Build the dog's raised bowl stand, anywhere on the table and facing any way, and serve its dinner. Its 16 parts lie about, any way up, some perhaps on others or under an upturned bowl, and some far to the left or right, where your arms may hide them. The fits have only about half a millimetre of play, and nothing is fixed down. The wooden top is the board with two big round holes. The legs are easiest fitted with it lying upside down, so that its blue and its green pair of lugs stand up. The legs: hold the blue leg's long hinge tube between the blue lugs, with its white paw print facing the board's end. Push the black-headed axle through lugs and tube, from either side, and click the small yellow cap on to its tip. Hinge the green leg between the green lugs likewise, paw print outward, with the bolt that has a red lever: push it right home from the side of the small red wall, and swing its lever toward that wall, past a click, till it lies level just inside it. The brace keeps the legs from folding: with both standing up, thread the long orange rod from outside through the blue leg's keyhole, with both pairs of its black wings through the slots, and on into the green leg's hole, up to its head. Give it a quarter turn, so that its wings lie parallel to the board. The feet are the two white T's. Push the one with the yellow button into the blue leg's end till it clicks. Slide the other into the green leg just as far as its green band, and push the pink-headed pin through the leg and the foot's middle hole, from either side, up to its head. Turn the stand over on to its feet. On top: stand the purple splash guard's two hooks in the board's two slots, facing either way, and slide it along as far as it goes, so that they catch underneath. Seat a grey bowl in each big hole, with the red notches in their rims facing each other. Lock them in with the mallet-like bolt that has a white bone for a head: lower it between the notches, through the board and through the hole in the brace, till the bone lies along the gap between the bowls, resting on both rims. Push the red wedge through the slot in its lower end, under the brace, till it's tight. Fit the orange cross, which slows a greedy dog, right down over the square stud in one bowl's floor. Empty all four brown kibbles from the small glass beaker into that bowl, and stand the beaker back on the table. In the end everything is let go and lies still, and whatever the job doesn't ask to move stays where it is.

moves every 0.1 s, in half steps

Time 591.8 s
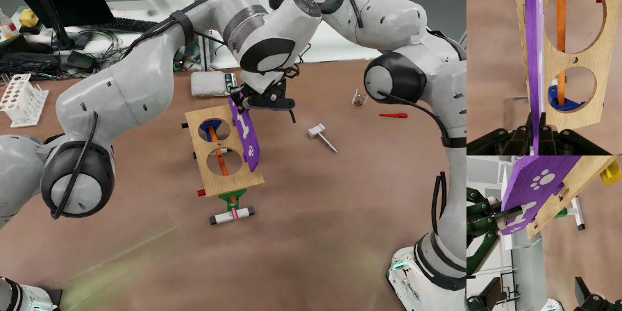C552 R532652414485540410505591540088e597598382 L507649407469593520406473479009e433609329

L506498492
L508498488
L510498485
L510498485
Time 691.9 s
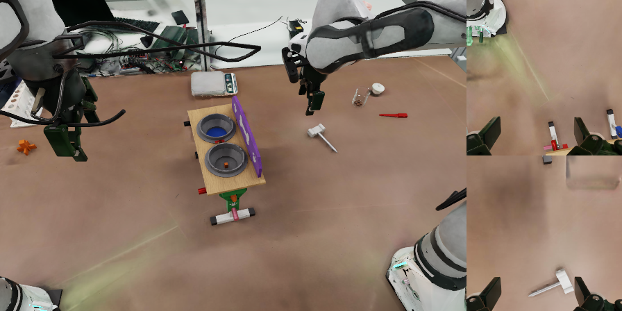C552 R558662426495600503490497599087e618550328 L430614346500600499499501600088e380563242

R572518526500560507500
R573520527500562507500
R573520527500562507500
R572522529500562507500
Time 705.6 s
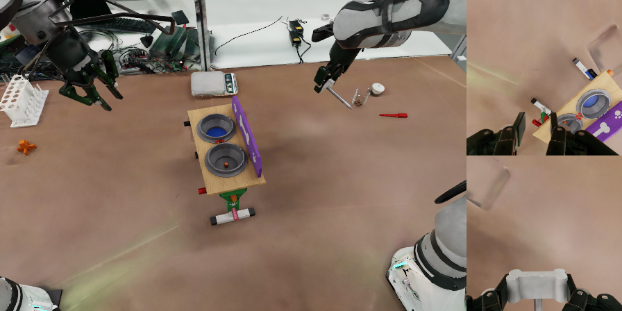C552 R575657444482598509577508563066e621551331 L433616380532595502550481584034e373550265

R455424499500486519490 L530476546506520480500
R446424498501486520490 L528476548507522478500
R438426495501484520490 L531476551507524478500
R425420494500482522490 L530474556509526475500
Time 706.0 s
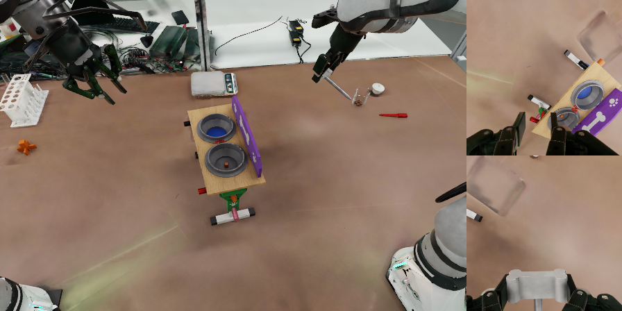C552 R570647443477597510574511566066e622550327 L434616385539592499558476578034e372549271

R436434496500484519490 L527476549507520478500
R425436494501484520490 L526476551507520478500
R415440491502482523490 L528474552507522478500
R401438490502480523490 L529472558508526477500
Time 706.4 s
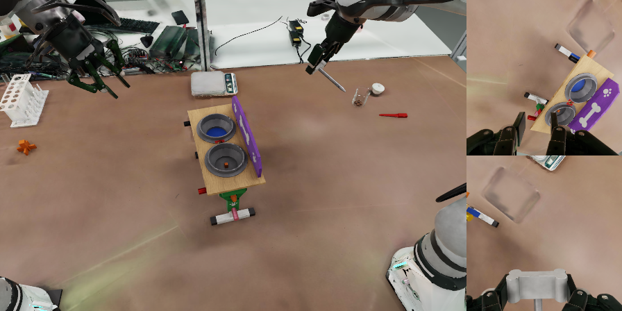C552 R562638442471595509570514570066e622549325 L435616390545589496565470570034e371548278

R415450491501482520490 L527472549509520479500
R410454491501482520490 L528474552507522478500
R402458488500482522490 L528472552507524478500
R392458486501480524490 L527470556508526477500
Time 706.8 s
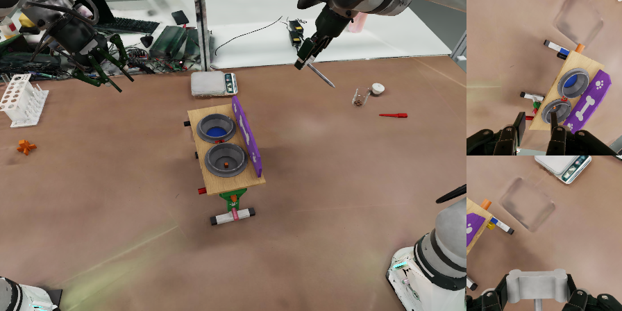C552 R552633439466594509565516574066e621549325 L437616396551586494570463561034e370547285

R407464491500482522490 L524470547506520480500
R403470491500482522490 L524470547504522479500
R396476494500482522490 L526468548505524477500
R385478493500482522490 L528466552507528476500
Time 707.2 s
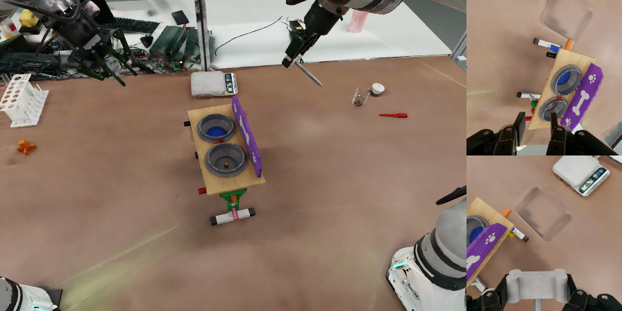C552 R542629436461592508559519578066e620549325 L438616402556583490574457552034e370547293

R399484500501484520490 L525468545504522479500
R394490504500484522490 L523468549504522479500
R387494507502484523490 L525468553505524477500
R377496508502482526490 L525466557508528474500
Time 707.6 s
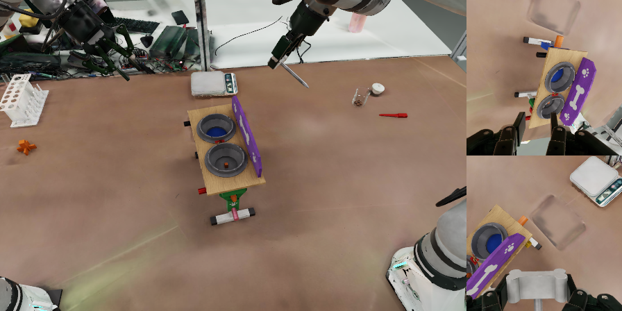C552 R530627433456590505554522581066e618550326 L439616408560579485576451543034e370548302

R392496510503484521490 L523466549505522477500
R390496511503484521490 L522468553505522477500
R386496509502486523490 L522466558505524477500
R376494507503484524490 L523464563507526476500
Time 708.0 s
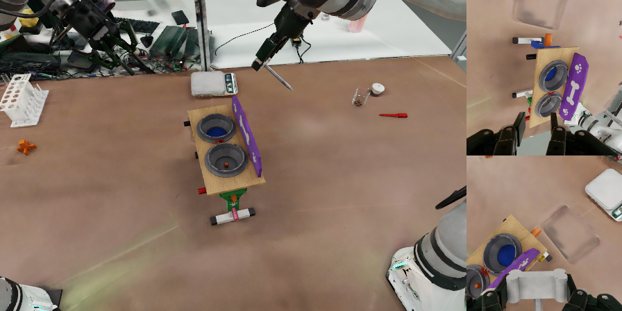C552 R519627431451587504548523585066e616551329 L441617413563575479577445533034e370550311

R394496509503486521490 L520464554505522477500
R389498508501486520490 L521464559507522476500
R385498508500486522490 L520464564507524476500
R374498505502486523490 L521464569508526474500
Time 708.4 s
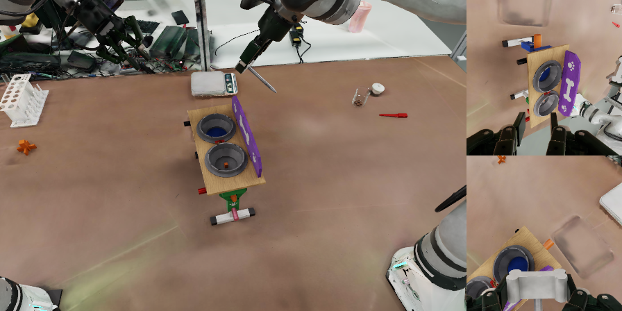C552 R507627428447585502542524587066e613552332 L443617420565571473576439522034e370554322

R392498508502488523490 L517462562505520477500
R390502507500488522490 L524468566507522476500
R386502506500488522490 L529472569505524474500
R377502505502486523490 L535474574506526473500
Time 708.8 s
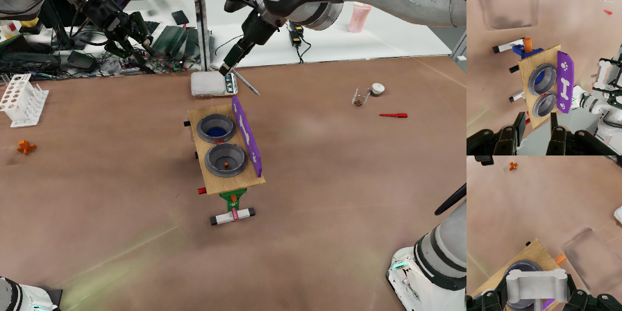C552 R495628426443582500537526589066e609554336 L446618427566567467574434513034e370561333

R392500508501488520490 L530472563507520476500
R389506505501490520490 L533480544506514480500
R392508508501490520490 L532484521505510484500
R393510506501490520490 L531482504506506487500
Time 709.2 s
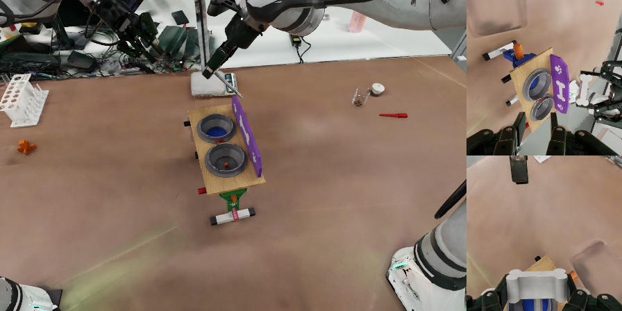C552 R484629424440580498533526591066e605556340 L450621432567563462570429507034e371568343

R399510505501490517490 L528478497505504489500
R415508509499492516490 L522474500506502492500
R425510512500494514490 L514472504506500492500
R433510514500496514490 L508472510506498492500
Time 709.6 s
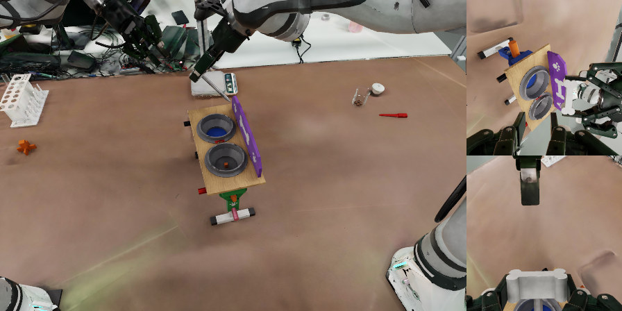C552 R476630423438578497529527592066e602559344 L453622430567563460570429505034e372568343

R439512512500496514490 L504472512506498492500
R443512510501496513490 L502472511506498492500
R447510511501496513490 L502472511506498492500
R447510511499496512490 L502472511506496492500
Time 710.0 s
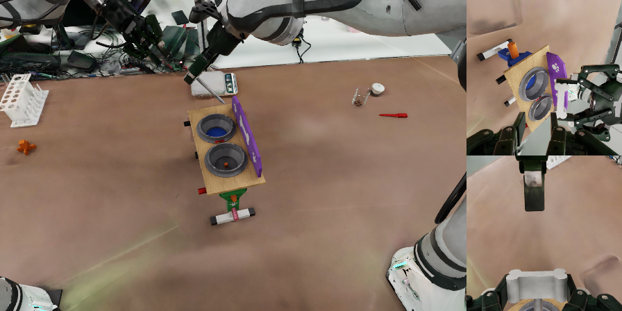C552 R472631422437578497529527592066e600560345 L454621431568563461569428504034e372568343

R449510512499494512490 L502474508503496492500
R449510512499494512490 L498480503
R453510512499496512490 L498488499
R460508514501496510490 L499494497
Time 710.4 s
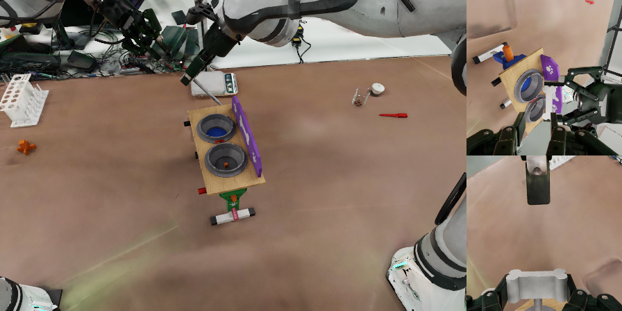C552 R470632422437577496527528592066e599561346 L453618432570561463567426505034e371568343

R464506515501496510490 L501500496
R467504514501498510490 L501502496
R468504512501498510490 L501504496
R468504512501498510490 L501504496
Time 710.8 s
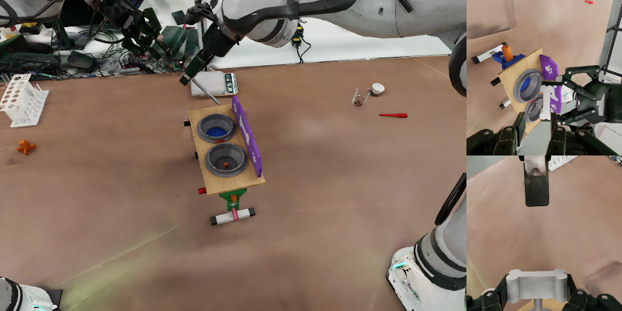C552 R469632423436577496527528592066e598562347 L454618432570561463567426504034e371568342

R471504512501498510490 L499504497
R477504509500498507490 L499504497
R488502507 L499504497
R496498502
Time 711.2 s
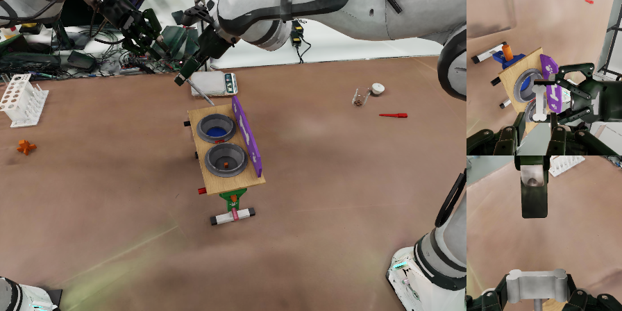C552 R465633424433574495525529593066e596564349 L454619432570561463567426505034e371568342

R503496499
R506494499
R507496497
R508498496
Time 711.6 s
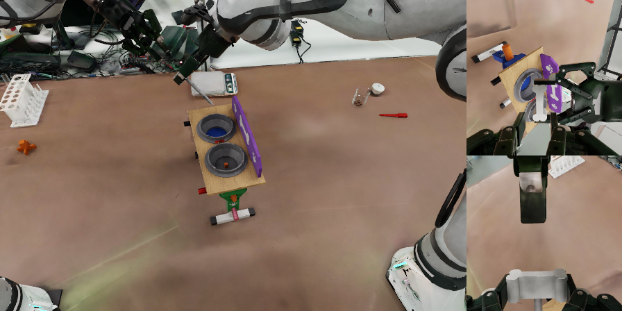C552 R464633424433574495525529593066e596564349 L454619431570561463567426505034e371568342

R508498496
R508498496
R508498496
R508498496
R506500494
R506502494
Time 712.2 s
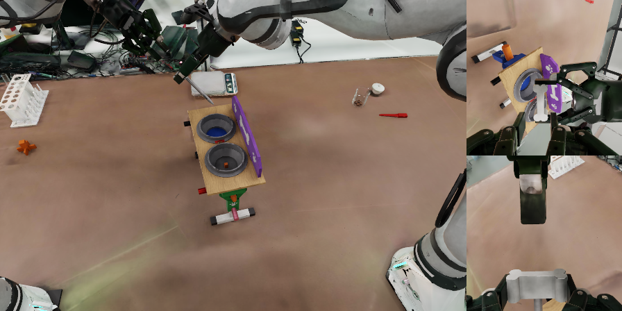C552 R465632425433574496525528593066e596564349 L454619431570561463567426505034e371568342

R506504494
R506506494
R506504494
R505502496
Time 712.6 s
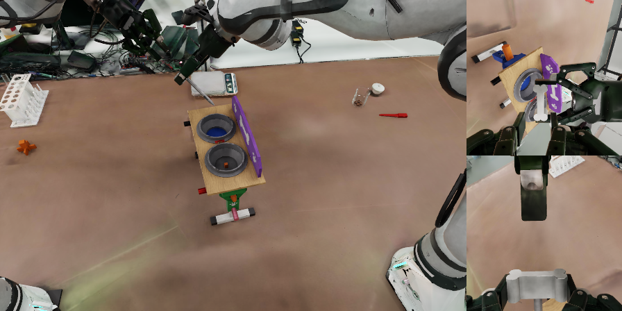C552 R465633424433574495525528593066e596564349 L454619431570561463567426505034e371568342

hold
hold
hold
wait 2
L517512489
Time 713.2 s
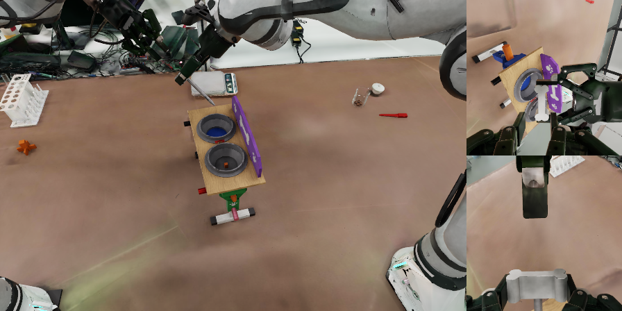C552 R466633424433574495525528593066e596563348 L453619431570561463567426505034e371567342

L534524482
L545534475503502499500
L552536472
L544530474
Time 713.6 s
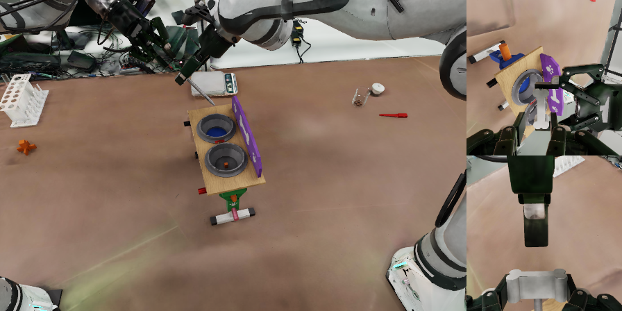C552 R466633424433574495525528593066e596563348 L459623428570561463567426505034e373567341

L536524478
L527518484
L523514487
L521510490
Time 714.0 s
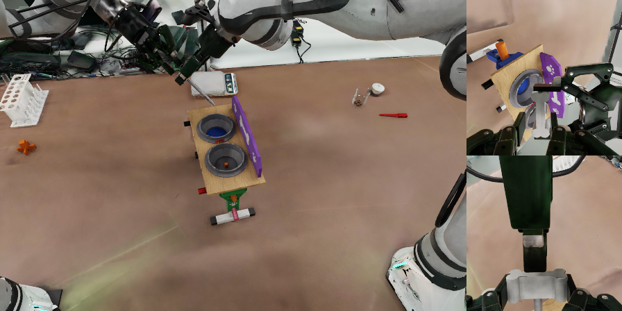C552 R466633424433574495525528593066e596563348 L462627426570561463567426505034e374566340

L520510492
L522508493
L519506493
L519504493
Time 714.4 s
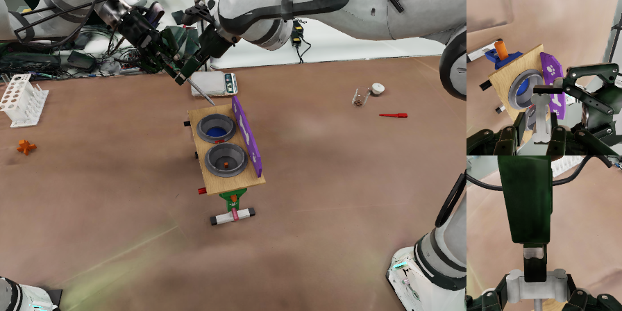C552 R466633424433574495525528593066e596563348 L464628425570561463567426505034e374566339

L518504495
L515502496
L515502496
L514500497
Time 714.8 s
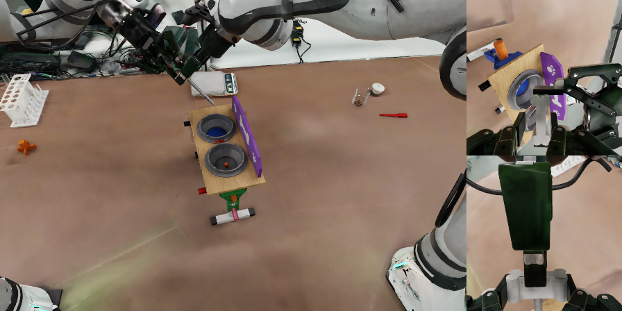C552 R466633424433574495525528593066e597563348 L465629425570561463568426505034e374565339

L511498498
L511496498
L511496498
L510496499
L510498499
L506498499
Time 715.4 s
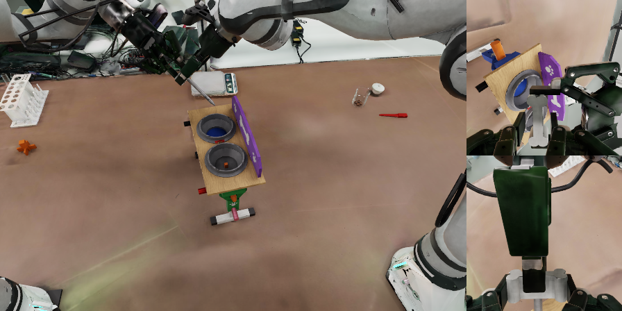C552 R466633424433574495525528593066e597563348 L466629424570561463567426504034e374565339

hold
hold
hold
L499500502500500500467
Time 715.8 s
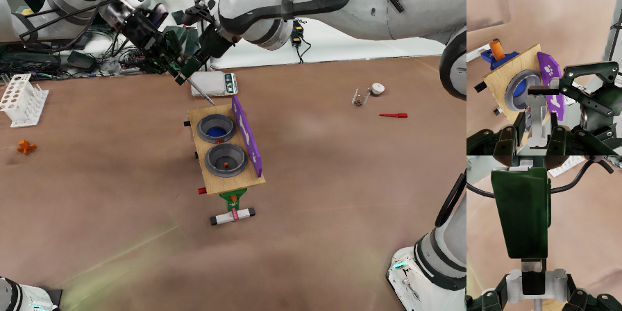C552 R466633424433574495525528593066e597563348 L466629424570561463567426503034e374565339

L499500502500500500467
L499500502500500500467
L499500502500500500483
L499500502500500500489
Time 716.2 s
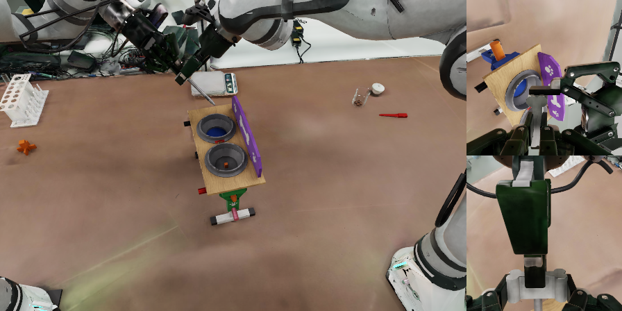C552 R466633424433574495525528593066e597563348 L466629424570561463567426503012e374565339

L499500502500500500489
L500500500500500500489
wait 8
R497500501500500500522
R497500501500500500522
R497500501500500500522
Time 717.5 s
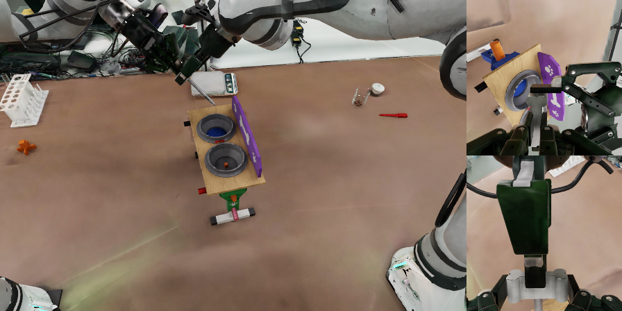C552 R466633424433574495525528593078e597563348 L466629424570561463567426503012e374565339

R497500501500500500516
hold
hold
R499502504
R499502504
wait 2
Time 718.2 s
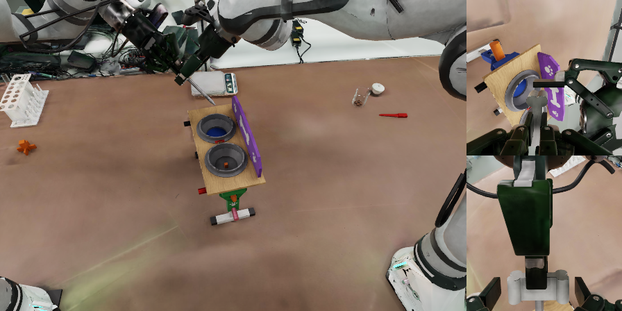C552 R465633424433574495525529593088e596563349 L466629424570561463567426503012e374565339

hold
hold
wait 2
R521478502
R541458503
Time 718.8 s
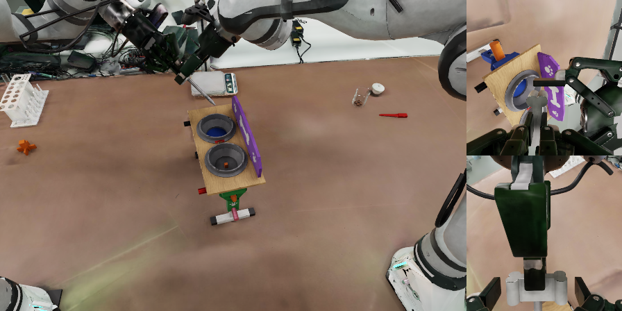C552 R465633424433574495525529593088e596564349 L466629424570561463567426503012e374565339

R560444485504508493500
R578438463509518487500
R574448450510520485500
R570480424515528477500 L482486509
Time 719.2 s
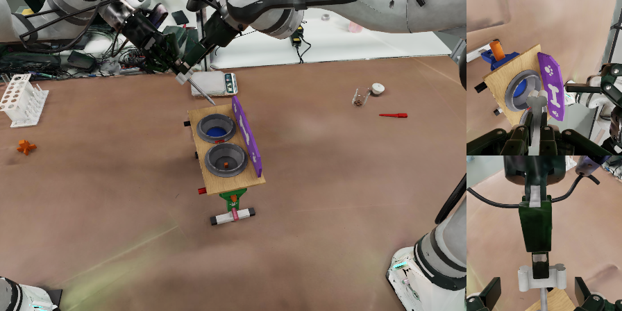C552 R470624424434575499529527592088e600560344 L466629424570561463567426503012e374565339

R562506409520534473500 L466470518502502501490
R549520422518530476500 L465468517
R542528418520532477500 L477458499510514507490
R544530423524536475500 L494454477518526512490
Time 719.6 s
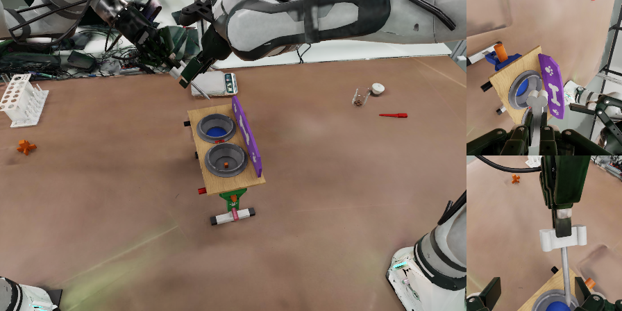C552 R474626411446583515546515587088e604554333 L462625426569562463567426501012e373565339

R542532425525542473500 L518458459525536517490
R536530416527544474500 L533462450528540519490
R532526416527544474500 L540472450530540520490
R534526419527544474500 L541482453531542518490
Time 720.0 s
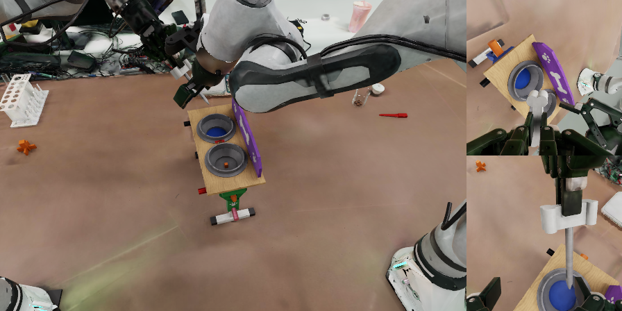C552 R475632400464587534565497576088e604553327 L467620419557573461571433478012e376564336

R534524424525542473500 L536486457529542517490
R530522426525542473500 L531488461529540517490
R520518429527542474500 L529488464528540519490
R509518432527542474500 L528488466528540519490
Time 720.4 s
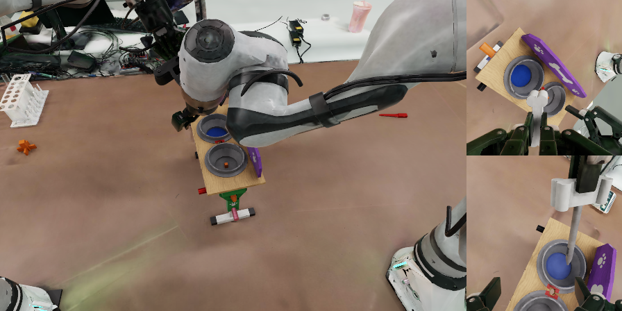C552 R480636387487586549578479558088e601554324 L473619412543583463569444454012e381563334

R498524434527542474500 L529488467530540520490
R490530436527540474500 L529488467531540518490
R484534437527540474500 L529488467531540518490
R481536435527540474500 L528486466529540517490
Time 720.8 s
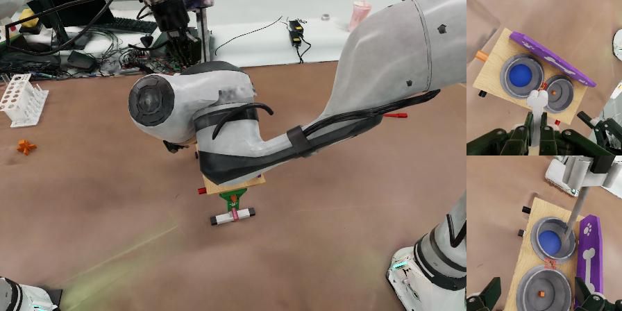C552 R482640376511580559584461537088e590559324 L478619406529591469562458433012e385562331

R480536432527540474500 L529486467531540518490
R479536426527540474500 L529488467531538518490
R479536424527540474500 L528488468529538517490
R478536421525538476500 L530490469529536517490
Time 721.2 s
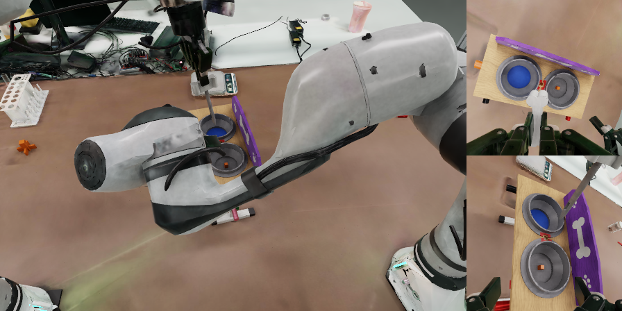C552 R483646363535570562583446515088e573570323 L484618399516596478549473417012e389561328

R478528442521528483500 L520490480523528513490
R477526444522524485500 L524494478524528514490
R480520446520522487500 L528496475526530515490
R485508461517516492500 L523498484521522512490
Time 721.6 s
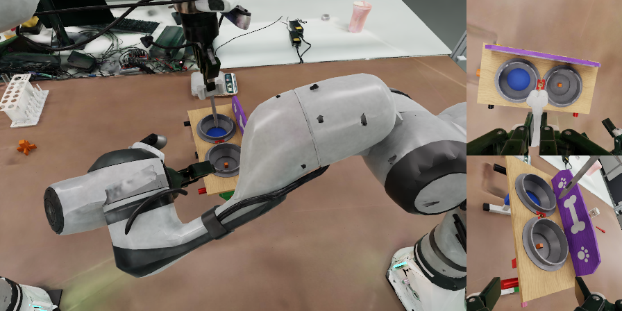C552 R482652353550562561578437500088e561584319 L488618394507599487537486408012e392560325

R482500476514508497500 L526508479522524510490
R486492493510504499500 L523516484522522510490
R489484502509500501500 L519524486522524510490
R491482506508500503500 L509528489518516509490
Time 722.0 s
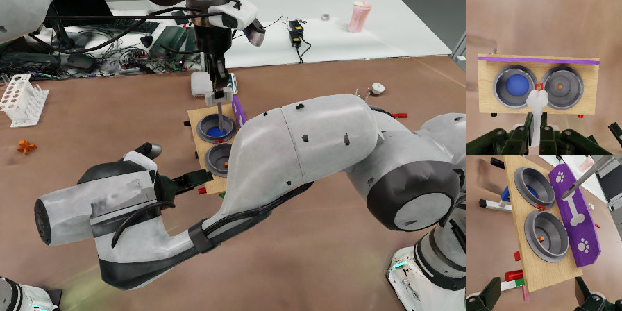C552 R481654351553560560577436496088e557590317 L493620390502600495527495404012e394560323

R493484503509498501500 L502528497513510506490
R494488501507498500500 L495524504509504504490
R497494498507498500500 L491520511508502503490
L491516511508502503490
